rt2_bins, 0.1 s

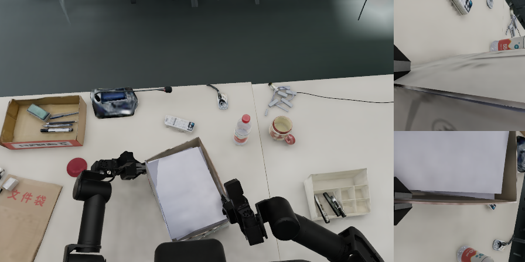R 293 -127 211, 57 25 -78, 38 -92 -1, 7. L 456 168 65, 13 -80 -58, -99 -16 0, 0. Camera 77 -30 1325, 39 0 -92, -4 -100 -2

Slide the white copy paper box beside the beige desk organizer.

0 129 127 128 128 128 128 248 127 127 127 128 128 128 255
